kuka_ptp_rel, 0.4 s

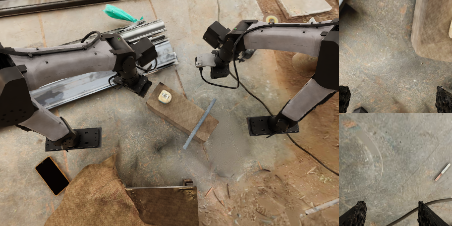R joints 42 107 69 -49 0 -43, 249 -185 156, 3 1 -100, 100 -9 3, 51. L joints -56 101 70 -59 0 -24, 176 156 196, 0 0 -100, -53 -85 0, 83. Camera -88 65 828, 24 -6 -97, -8 -100 4

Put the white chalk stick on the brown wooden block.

R: PTP_REL {A1 -6.71, A2 5.13, A3 7.21, A4 -2.01, A5 -0.17, A6 4.04}
R: GRIP(52.1)
L: PTP_REL {A1 5.42, A2 -5.40, A3 -5.12, A4 -0.36, A5 0.09, A6 5.63}
L: GRIP(84.7)
